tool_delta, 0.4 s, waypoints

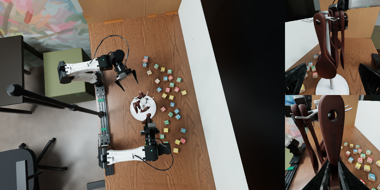R 31 908 29, -10 19 98, 100 4 9, 14. L -74 914 226, 49 9 -87, -87 7 -48, 91. Camera 1261, 0 98 18, 100 0 0

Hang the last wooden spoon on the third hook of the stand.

R500500511504500497486 L500500500500500500501
